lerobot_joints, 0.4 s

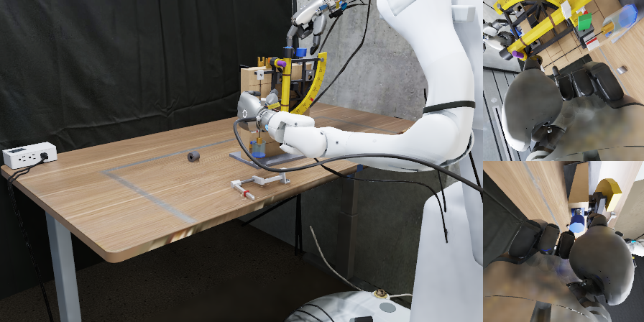R joints 4 -66 -51 -116 1 13 50, 500 -78 329, 0 -1 -100, -81 -59 0, 45, tips -85 -136 224, -81 -190 225, -38 -138 130, -17 -140 127, 0 -149 119. L joints 92 10 -7 -122 -7 -11 -10, 430 159 234, 36 -93 -3, 91 35 -23, 30, tips -56 151 219, -57 192 220, -22 149 125, -2 151 121, 15 158 110. Camera -520 1135 496, 69 -64 -32, -68 -73 0
{"right_j1.pos": 3.8, "right_j2.pos": -66.4, "right_j3.pos": -51.2, "right_j4.pos": -116.0, "right_j5.pos": 1.0, "right_j6.pos": 12.6, "right_j7.pos": 50.2, "right_grip.pos": 47, "right_thumb_x.pos": -85.2, "right_thumb_y.pos": -136.0, "right_thumb_z.pos": 224.4, "right_index_x.pos": -81.1, "right_index_y.pos": -189.8, "right_index_z.pos": 225.4, "right_middle_x.pos": -38.4, "right_middle_y.pos": -137.5, "right_middle_z.pos": 129.9, "right_ring_x.pos": -16.9, "right_ring_y.pos": -139.7, "right_ring_z.pos": 127.3, "right_little_x.pos": 0.0, "right_little_y.pos": -149.0, "right_little_z.pos": 118.5, "left_j1.pos": 91.9, "left_j2.pos": 9.6, "left_j3.pos": -7.4, "left_j4.pos": -122.5, "left_j5.pos": -6.9, "left_j6.pos": -10.5, "left_j7.pos": -10.2, "left_grip.pos": 32, "left_thumb_x.pos": -56.1, "left_thumb_y.pos": 150.6, "left_thumb_z.pos": 218.8, "left_index_x.pos": -56.8, "left_index_y.pos": 191.8, "left_index_z.pos": 220.2, "left_middle_x.pos": -22.2, "left_middle_y.pos": 148.7, "left_middle_z.pos": 125.2, "left_ring_x.pos": -1.8, "left_ring_y.pos": 150.8, "left_ring_z.pos": 121.5, "left_little_x.pos": 14.9, "left_little_y.pos": 158.3, "left_little_z.pos": 110.5}

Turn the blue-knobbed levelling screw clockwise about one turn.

{"right_j1.pos": 13.6, "right_j2.pos": -48.2, "right_j3.pos": -58.3, "right_j4.pos": -79.0, "right_j5.pos": 8.0, "right_j6.pos": 55.3, "right_j7.pos": 63.0, "right_grip.pos": 49, "right_thumb_x.pos": -84.8, "right_thumb_y.pos": -136.7, "right_thumb_z.pos": 224.3, "right_index_x.pos": -80.8, "right_index_y.pos": -189.0, "right_index_z.pos": 225.4, "right_middle_x.pos": -38.4, "right_middle_y.pos": -137.5, "right_middle_z.pos": 129.8, "right_ring_x.pos": -16.9, "right_ring_y.pos": -139.7, "right_ring_z.pos": 127.3, "right_little_x.pos": 0.0, "right_little_y.pos": -149.0, "right_little_z.pos": 118.5, "left_j1.pos": 91.9, "left_j2.pos": 9.6, "left_j3.pos": -7.4, "left_j4.pos": -122.5, "left_j5.pos": -6.9, "left_j6.pos": -10.5, "left_j7.pos": -10.2, "left_grip.pos": 31, "left_thumb_x.pos": -56.2, "left_thumb_y.pos": 150.5, "left_thumb_z.pos": 218.8, "left_index_x.pos": -56.9, "left_index_y.pos": 192.1, "left_index_z.pos": 220.3, "left_middle_x.pos": -22.2, "left_middle_y.pos": 148.7, "left_middle_z.pos": 125.1, "left_ring_x.pos": -1.8, "left_ring_y.pos": 150.9, "left_ring_z.pos": 121.5, "left_little_x.pos": 14.9, "left_little_y.pos": 158.4, "left_little_z.pos": 110.4}
